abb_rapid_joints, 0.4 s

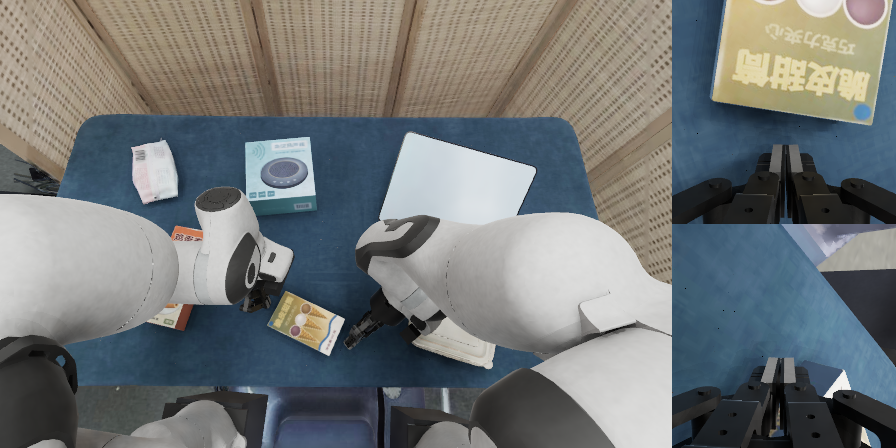R joints 32 12 -11 -157 59 127 62, 212 -42 38, -51 51 -70, -44 54 72, 2. L joints -3 3 -11 -161 -17 148 56, 280 159 36, -30 -9 -95, -94 19 28, 1. Camera 145 -5 847, 38 2 -93, 8 -100 1
T_ROB_R: MoveAbsJ [32.2,11.7,-11.1,-156.5,58.5,126.7,61.7], vmax, fine, tool0;
T_ROB_R: g_MoveTo 1.9;
T_ROB_L: MoveAbsJ [-3.4,3.4,-10.6,-161.5,-16.7,147.9,56.3], vmax, fine, tool0;
T_ROB_L: g_MoveTo 1.4;

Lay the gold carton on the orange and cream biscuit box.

T_ROB_R: MoveAbsJ [33.0,14.7,-9.6,-153.7,59.9,127.9,61.9], vmax, fine, tool0;
T_ROB_R: g_MoveTo 1.5;
T_ROB_L: MoveAbsJ [-4.4,5.8,-12.1,-160.4,-20.0,149.7,57.6], vmax, fine, tool0;
T_ROB_L: g_MoveTo 0.4;
